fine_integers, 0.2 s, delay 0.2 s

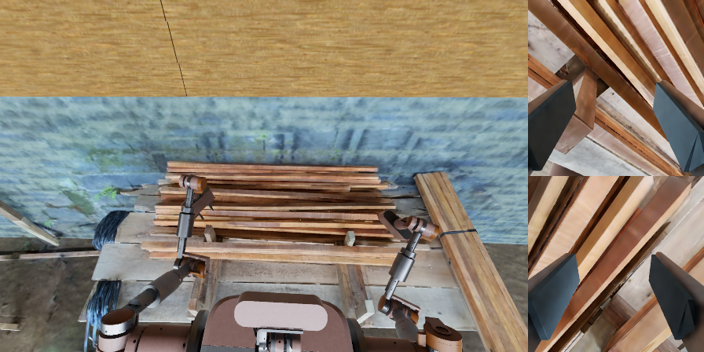R 558 -530 226, 42 -10 -90, -72 -64 -26, 49. L 577 343 259, 10 -10 -99, 75 -64 15, 54. Camera -53 18 1327, 63 4 -77, 5 -100 -1
55752,-52991,22550,-26872,12932,-6569,4904,57685,34258,25857,27269,12564,763,5386

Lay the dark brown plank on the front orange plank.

65413,-58784,20054,-23483,17701,-7035,4600,64460,27291,23548,23502,17440,1259,5400
